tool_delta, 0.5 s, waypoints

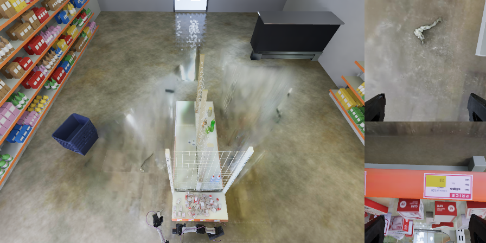R -11 2635 329, 5 84 54, -100 5 2, 70. L -302 2530 378, -6 91 40, 99 0 15, 68. Camera 2831, 0 79 61, 100 0 0

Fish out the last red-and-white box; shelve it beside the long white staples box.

R492499482496498501501 L500500500500500500501
